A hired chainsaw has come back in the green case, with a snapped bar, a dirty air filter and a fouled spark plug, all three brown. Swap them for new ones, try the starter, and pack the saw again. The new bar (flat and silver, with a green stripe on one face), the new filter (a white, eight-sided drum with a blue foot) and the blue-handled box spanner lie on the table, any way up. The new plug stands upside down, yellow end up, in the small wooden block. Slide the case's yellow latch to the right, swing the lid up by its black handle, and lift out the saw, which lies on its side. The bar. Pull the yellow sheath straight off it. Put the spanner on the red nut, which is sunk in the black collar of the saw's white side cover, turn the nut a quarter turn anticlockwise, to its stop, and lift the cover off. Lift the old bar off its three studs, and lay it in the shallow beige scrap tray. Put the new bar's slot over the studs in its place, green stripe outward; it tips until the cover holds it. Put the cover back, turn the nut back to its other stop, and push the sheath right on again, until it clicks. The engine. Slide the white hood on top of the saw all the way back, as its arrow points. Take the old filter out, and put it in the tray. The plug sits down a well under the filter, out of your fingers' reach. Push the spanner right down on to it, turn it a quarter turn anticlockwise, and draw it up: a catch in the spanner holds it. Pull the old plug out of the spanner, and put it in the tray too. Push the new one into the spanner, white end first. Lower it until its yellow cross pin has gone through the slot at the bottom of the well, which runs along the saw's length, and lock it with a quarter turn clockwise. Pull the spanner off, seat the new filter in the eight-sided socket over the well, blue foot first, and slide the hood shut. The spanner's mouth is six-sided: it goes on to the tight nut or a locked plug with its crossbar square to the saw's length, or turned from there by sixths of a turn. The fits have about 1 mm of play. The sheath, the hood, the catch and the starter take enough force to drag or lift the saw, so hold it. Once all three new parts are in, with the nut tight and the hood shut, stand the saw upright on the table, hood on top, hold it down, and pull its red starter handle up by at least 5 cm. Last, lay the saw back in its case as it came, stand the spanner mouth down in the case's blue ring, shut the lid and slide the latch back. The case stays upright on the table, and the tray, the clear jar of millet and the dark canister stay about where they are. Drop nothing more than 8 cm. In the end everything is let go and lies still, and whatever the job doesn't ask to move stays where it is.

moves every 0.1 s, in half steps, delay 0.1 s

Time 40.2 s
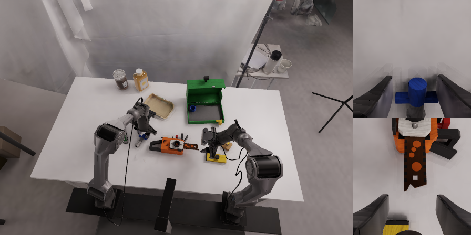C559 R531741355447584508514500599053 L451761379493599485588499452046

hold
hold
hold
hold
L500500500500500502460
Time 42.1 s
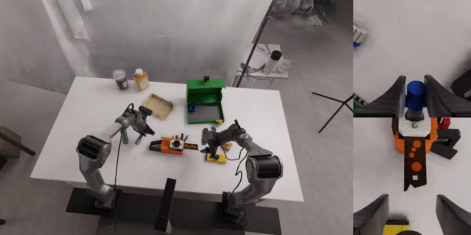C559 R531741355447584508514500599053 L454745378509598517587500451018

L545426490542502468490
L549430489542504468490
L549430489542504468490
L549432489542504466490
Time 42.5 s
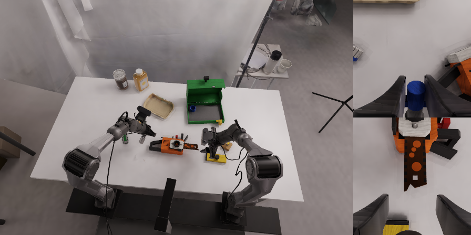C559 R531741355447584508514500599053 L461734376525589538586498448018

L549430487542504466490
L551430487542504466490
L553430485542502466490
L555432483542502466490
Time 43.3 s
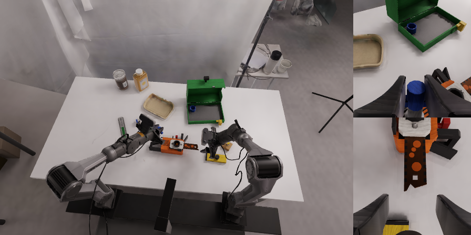C559 R531741355447584508514500599053 L480716369555552566579494439018

L541460486529496476490
L551466481531496476490
L547474481527496480490
L543492484527492486490
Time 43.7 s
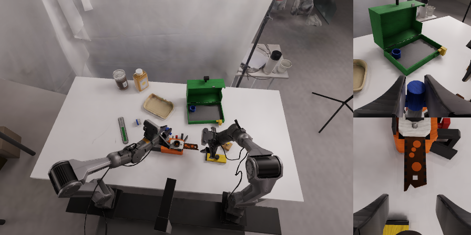C559 R531741355447584508514500599053 L490710365562534571577493437018

L541508486526492493490
L537516486524490495490
L526512491520490495490
L512514497514492495490
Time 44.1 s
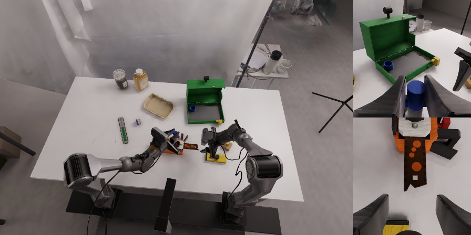C559 R531741355447584508514500599053 L499712361562522575578498437018

L500516502510494497490
L496516504506494498490
L496516502504496498490
L496508502
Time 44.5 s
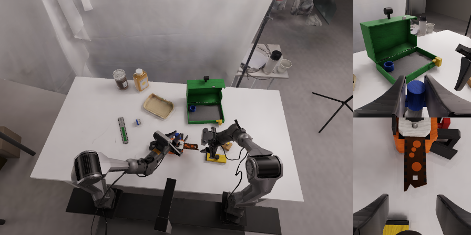C559 R531741355447584508514500599053 L500716361560520578579500439018

L494508502
L494508502
L494510502
L494510502
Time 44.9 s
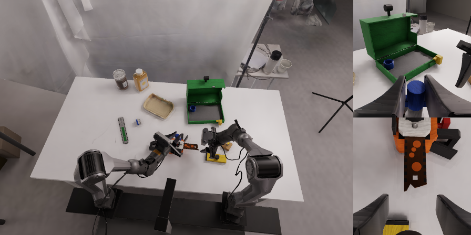C559 R531741355447584508514500599053 L500718361560520578579500439018

L494504502
L494498502
L494494500
L494494500
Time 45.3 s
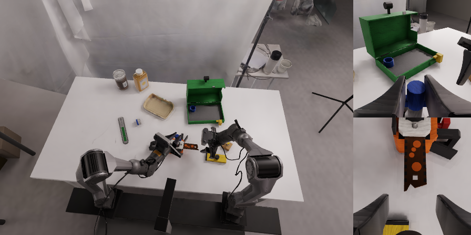C559 R531741355447584508514500599053 L500720361560520578579500439018

L494494500
L494494502
L496496502
hold
hold
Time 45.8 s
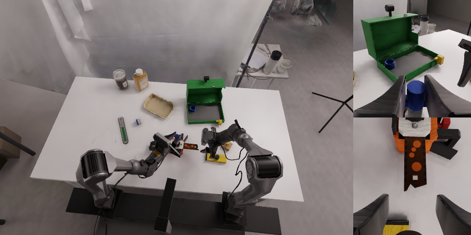C559 R531741355447584508514500599053 L500719361559518579580500440018

hold
hold
R482474503501500514500
R466448506503500526500
R458438508504498530500
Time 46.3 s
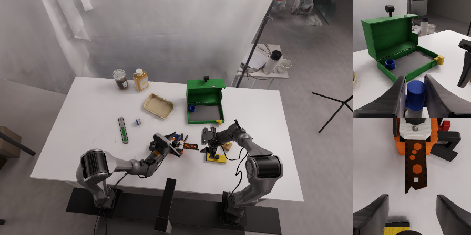C559 R530739354444583507514501599053 L500719361559518578580500440018

R460436508506498530500
R476454507507500520500
R490472507507500510500
R500484506506502504500
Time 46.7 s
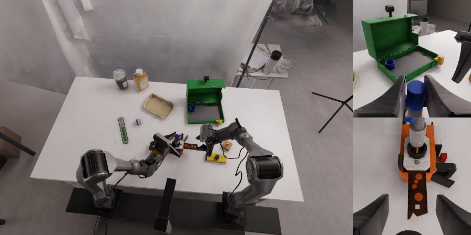C559 R523732355432573507513503599053 L500719361559518578580500440018

R504488506
R504488506
R504490504
R504492504
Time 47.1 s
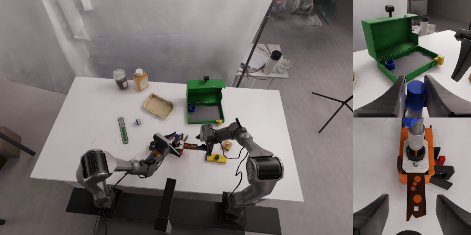C559 R523731355432573508513501599053 L500719361559518578580500440018

R502496502
hold
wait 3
L500506500
L502514498500498498490
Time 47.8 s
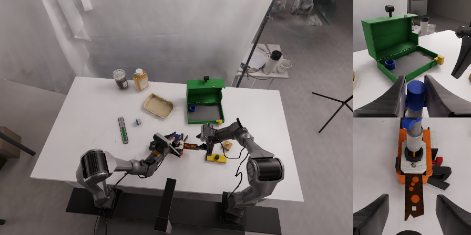C559 R524730356432573509514500599053 L500719361559518578580500440018

L502516498
L502516498
L500514498
L500516498
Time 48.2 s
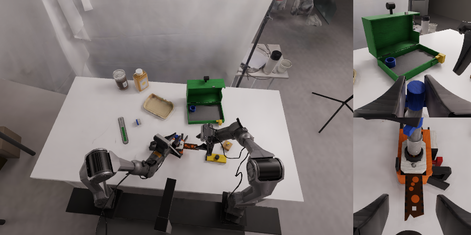C559 R524730356432573509514500599053 L500722361559518579580500441018

L502516498
L502516498
L502514498
L502512498
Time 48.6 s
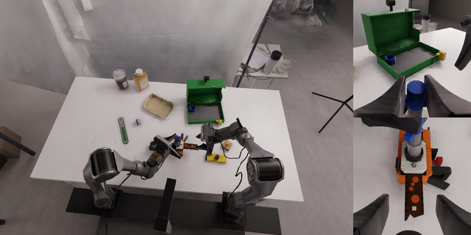C559 R524730356432573509514500599053 L500725361559518579580500441018

L500512498
L500510498
L500504498
hold
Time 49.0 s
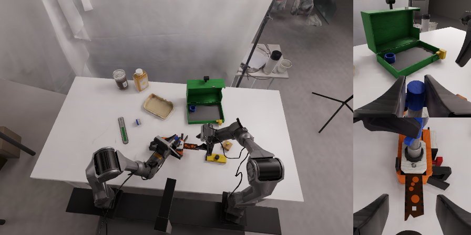C559 R524730356432573509514500599053 L500727361559517579580500441018

hold
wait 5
R520524499497500488500 L500502498500500500538
R536546498497500476500 L500502498500502500538
R534544498497500478500 L500502498500500500529
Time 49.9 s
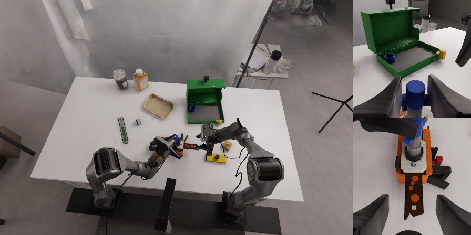C559 R524731356434574509513500599053 L500727361559517579580500440036

R536550496495500476500 L500500500500500500509
R534552496493500478500
R526544497493500482500
R516530495495500488500
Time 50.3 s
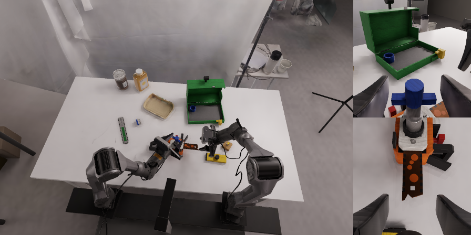C559 R530738356443582509513498599053 L500727361559517579580500440055

R508520496496500492500
R504514496496500496500
R504512496
R504512496 L496490496498500502500
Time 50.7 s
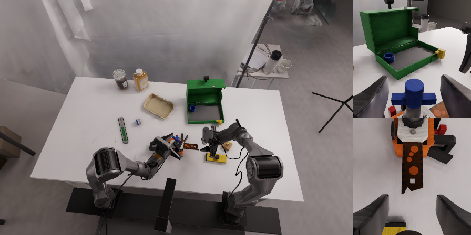C559 R531739356445583509513498599053 L500727361559517579580500440055

R502512496 L492480492496502506500
R502510498 L491476490494502506500
R502508498 L492486492496502506500
R502504500 L492498496489506517500
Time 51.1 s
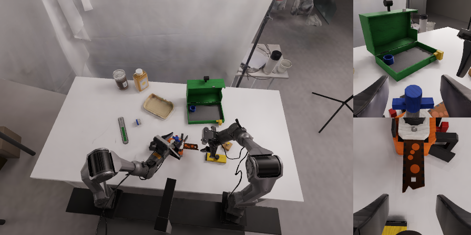C559 R531740355445583508513500599053 L500723360560518578579500439055

L492502500484512529500
L494504504480518537500
L498500506480522539500
L500496502482526539500
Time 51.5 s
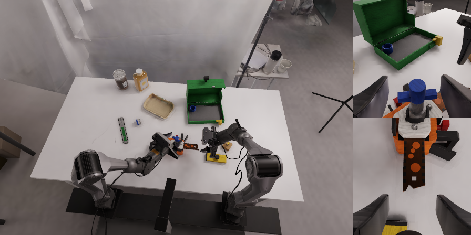C559 R531740355446584507513500599053 L498724360561535572575506434055

L502494500484530539500
L502494498484534537500
L502494498484534535500
L500494498486536531500
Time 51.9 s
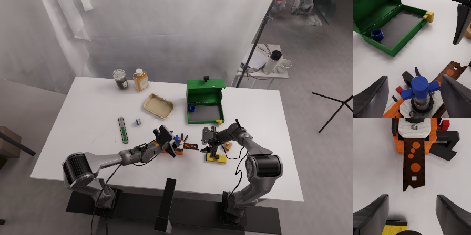C559 R531740355446584507513500599053 L498725360561557555559513421055

L498492498486538531500
L498490496488542529500
L500492496483542525500
L500498494483544523500
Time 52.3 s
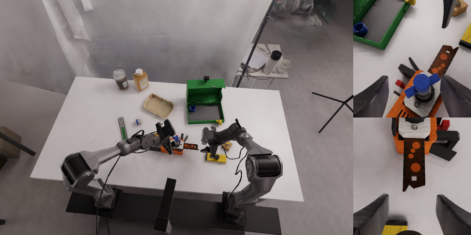C559 R531740355446584507513500599053 L497724361561570537538515409055

L500500492481544523500
L500498492481544519500
L500496492481546517500
L496496492485546517500
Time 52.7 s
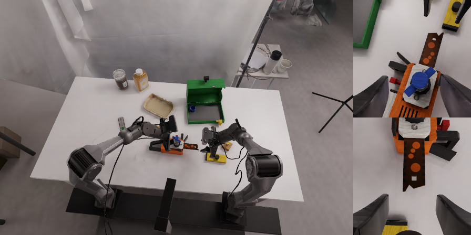C559 R531740355446584507513500599053 L497724360559579518517509402055

L496496492485546515500
L496496492487538511500
L494496492490530509500
L494496494494518504500
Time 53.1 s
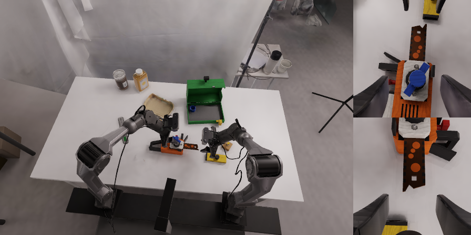C559 R531740355446584507513500599053 L497724360555584497493501400055

L496496494496510502500
L496496496
L498494498
L498494498
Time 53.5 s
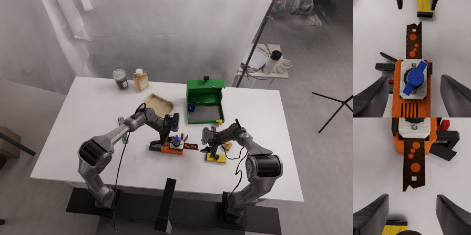C559 R531740355446584507513500599053 L497724360554584495491500400055

L498494498
L498496498
hold
hold
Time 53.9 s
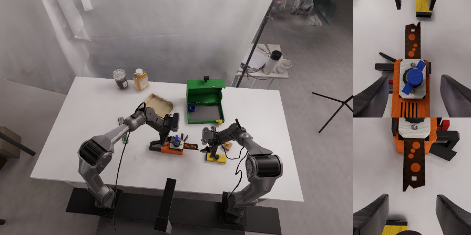C559 R531740355446584507513500599053 L497724360554584494489500401055

hold
hold
R490514501 L510512499
R480526501 L518526497
R476534503 L522530497
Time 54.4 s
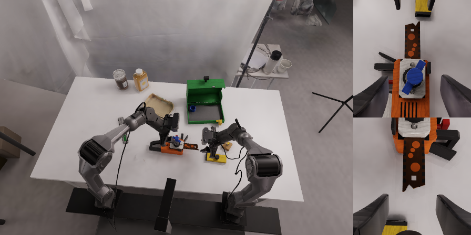C559 R531741356446584507513500599053 L497724360553584493489499401055

R474534501 L522528497
R478530499 L518524493
R486520497 L514516493
R488516497 L510510491
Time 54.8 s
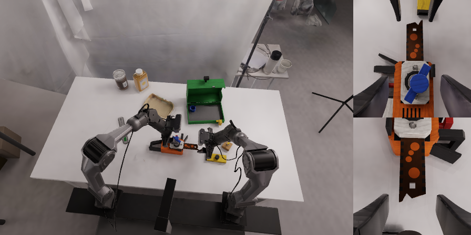C559 R528746356446584507513500599053 L499728360553585494489500401055

R488516497 L508506492
R488518497 L508506492
R488518495 L506506492
R492512494 L506506492
